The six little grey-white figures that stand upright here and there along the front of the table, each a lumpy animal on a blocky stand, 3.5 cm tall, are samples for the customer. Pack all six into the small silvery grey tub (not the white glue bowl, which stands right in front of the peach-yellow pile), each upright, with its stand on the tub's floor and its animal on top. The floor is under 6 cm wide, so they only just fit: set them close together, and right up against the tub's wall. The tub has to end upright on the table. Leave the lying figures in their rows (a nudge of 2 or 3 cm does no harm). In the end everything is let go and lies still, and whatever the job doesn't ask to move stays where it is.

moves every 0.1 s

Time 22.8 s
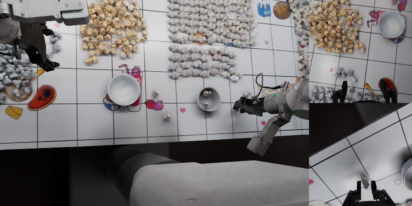C571 R629670269499600500409499542021e681561227 L486644297542591509520500402069e425567222

hold
R499500499500500500485
R499500499500500500485
R500500500500500500490
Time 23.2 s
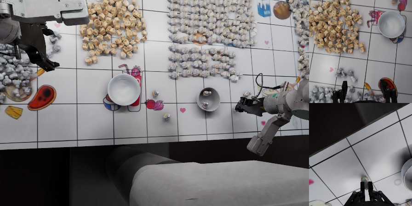C571 R629670269499600500409499542008e681561227 L486644297542591509520500402069e425567222

hold
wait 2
R500495500
R500489500
R498480502
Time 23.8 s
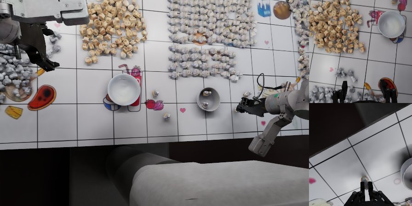C571 R629668269500600500409500542008e681560227 L486644297542591509520500402069e425567222

R496474504
R486476508501499500500
R478480512501497500500
R467489516501496500500
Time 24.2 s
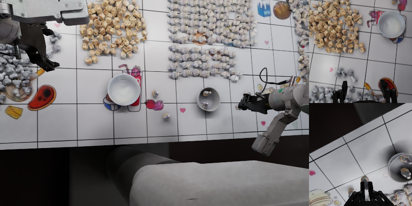C571 R623660271501600499408501540008e681561229 L486644297542591509520500402069e425567222

R462495518501495500500
R460498517500495501500
R463499517501495501500
R472499513501496501500
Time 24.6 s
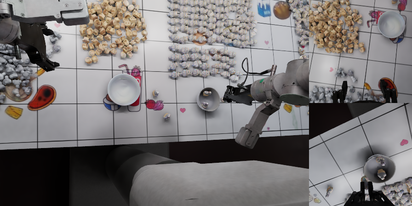C571 R609659276501600500406501535008e676568242 L486644297542591509520500402069e425567222

R480499509
R491499505
R497499503e499496505
Re500495503
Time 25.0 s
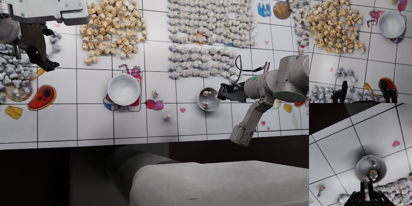C571 R606659277500600500406500533008e674569246 L486644297542591509520500402069e425567222

R500498502
hold
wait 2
R500501501
R501503502
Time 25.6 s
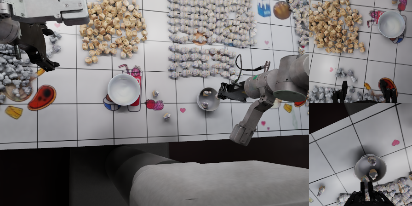C571 R606659278500600500406500534008e674568246 L486644297542591509520500402069e425567222

R501506501
R501508500
R500510499e498496506
R500511499e497496508
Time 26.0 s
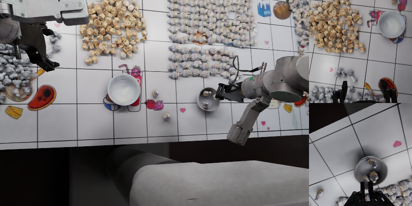C571 R606663278500600500406500534008e674569247 L486644297542591509520500402069e425567222

R501510501
R501510501
R501511500
R501511499
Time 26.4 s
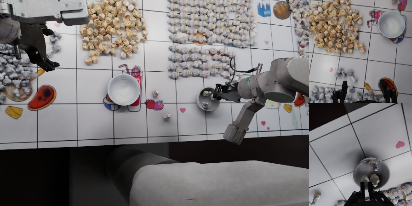C571 R606666278500600500406500534008e673569249 L486644297542591509520500402069e425567222

R501508499
R500505499e498496506
R501504500e498494506
R503503503
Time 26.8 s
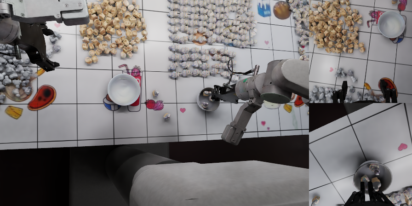C571 R606669278500600500406500534008e672568251 L486644297542591509520500402069e425567222

R502502502
R501502500
hold
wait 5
R500501500500500500505
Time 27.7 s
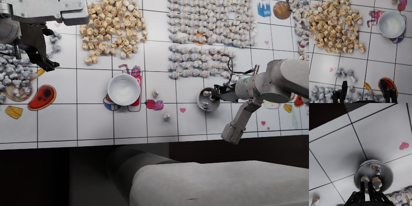C571 R606669278500600500406500534008e672568251 L486644297542591509520500402069e425567222

R500500500500500500505
hold
hold
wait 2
R500495500
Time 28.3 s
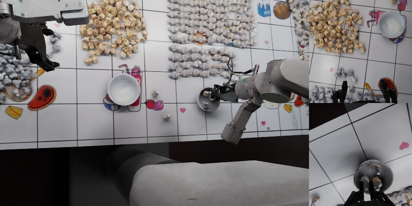C571 R606669278500600500406500534011e672568251 L486644297542591509520500402069e425567222

R500489500
R498486500
R497487501
R485493497500505500511
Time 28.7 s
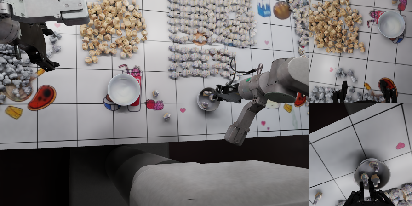C571 R605665277501600500406501535013e672567251 L486644297542591509520500402069e425567222

R474497493501510500511
R458500485500514501507e480509530
R450501480499516501500e472513537
R445500481500516501500
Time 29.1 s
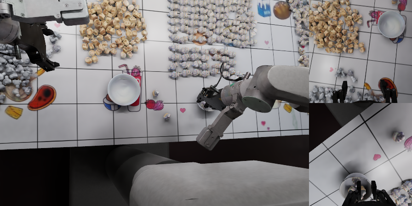C571 R590665272501600500417500556021e663572261 L486644297542591509520500402069e425567222

R442500479500517501500
R445501478499516501500
R448501479499514501500e452517532
R462501485499511501500e462507525
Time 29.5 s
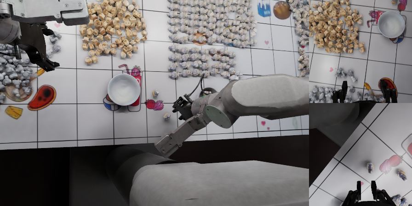C571 R571665263500600499433501574021e647580272 L486644297542591509520500402069e425567222

R475500492501506500500
R488500497
R495500498
hold
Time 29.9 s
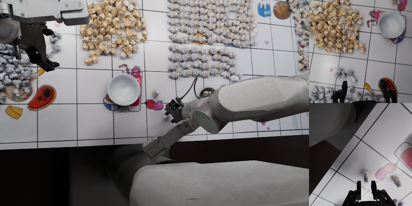C571 R566665262500600500436500577021e641582275 L486644297542591509520500402069e425567222

hold
R499505501
R499510501
R499512500
R500513499
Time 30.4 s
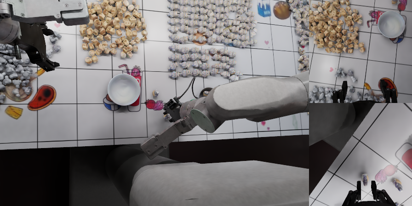C571 R566669262500600500436500577021e641583275 L486644297542591509520500402069e425567222

R500508499e498499502
R500503498e499496503
hold
hold
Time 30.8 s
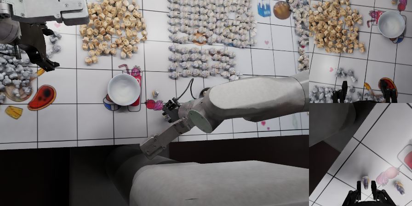C571 R566670262500600500436500577021e640583275 L486644297542591509520500402069e425567222

hold
hold
R500500500500500500485
R500500500500500500485
R500500500500500500490
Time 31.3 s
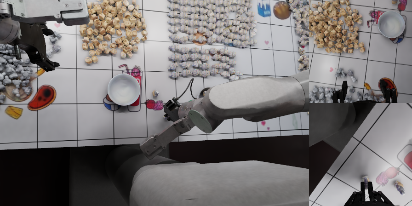C571 R566670262500600500436500577007e640583275 L486644297542591509520500402069e425567222

hold
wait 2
R500495500
R500489500
R502480501
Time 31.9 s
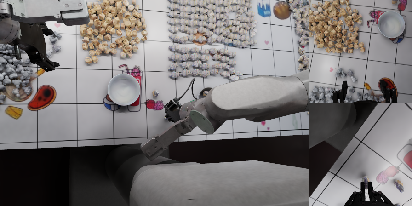C571 R566667261501600499436501577007e641581276 L486644297542591509520500402069e425567222

R504474503
R516477507501503501500
R526483509501505501500e528474491
R539491511500507500500e538474481
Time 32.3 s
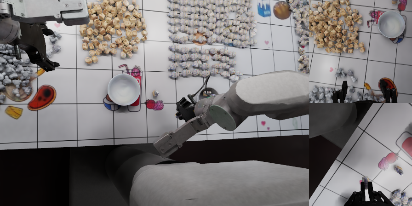C571 R573660263499600499439500579007e649574273 L486644297542591509520500402069e425567222

R547496515501508499500
R552500514501509499500
R553500512500509500500
R549499511500509500500
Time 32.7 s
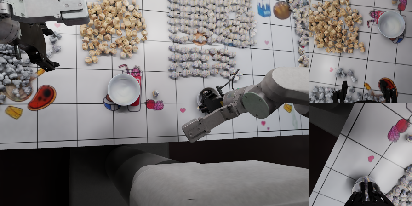C571 R592659268499600499448500585007e665566261 L486644297542591509520500402069e425567222

R545499511501509499500
R532500508501506499500
R522500506500504500500
R511500504
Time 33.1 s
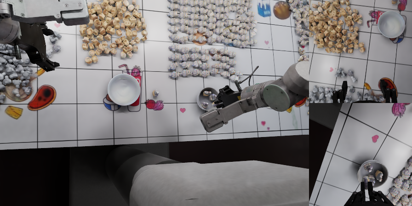C571 R603659272500600500454500589007e673563251 L486644297542591509520500402069e425567222

R505500502
hold
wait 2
R502505501
R502509501
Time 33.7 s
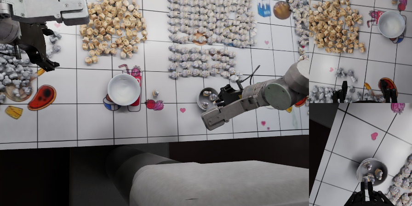C571 R604660272500600500454500589007e673563250 L486644297542591509520500402069e425567222

R502517499
R500522499
R500520498
R500515498
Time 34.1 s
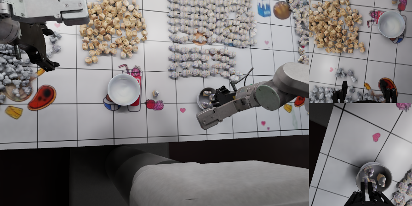C571 R604667272500600500455500589007e672565252 L486644297542591509520500402069e425567222

R501509498
R502506497
R501504498
R501503499
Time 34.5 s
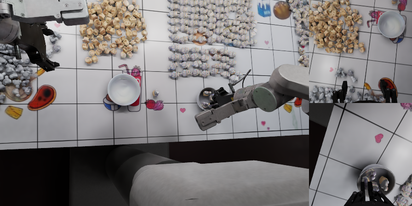C571 R605669272500600500455500589007e672566252 L486644297542591509520500402069e425567222

hold
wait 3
R500501500500500500505
R500501500500500500505
hold
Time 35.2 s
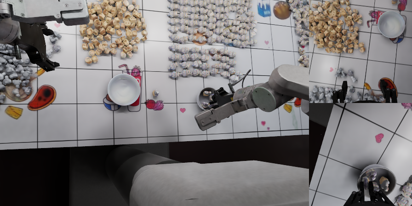C571 R605670272500600500455500589010e672566252 L486644297542591509520500402069e425567222

hold
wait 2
R500494500
R500489500
R501486501
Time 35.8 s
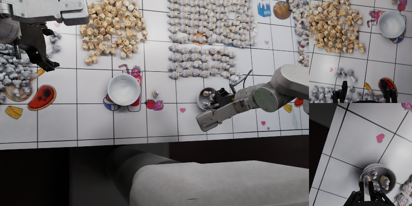C571 R605667271500600499454501589010e672566251 L486644297542591509520500402069e425567222

R502486503
R512492506501500500511
R522497509501500500511
R538500511500500499508
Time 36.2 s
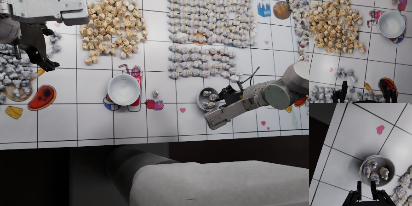C571 R610665273499600499452500588020e675562246 L486644297542591509520500402069e425567222

R547500513
R554500515501500499500
R556500515
R553500514501501499500
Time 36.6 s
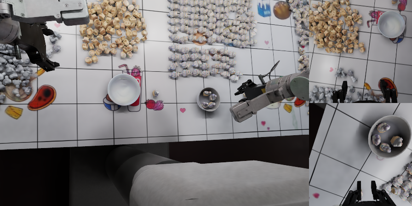C571 R629665279499600500450500587021e680558234 L486644297542591509520500402069e425567222

R548500514501500499500
R535499510
R524499507
R511499504
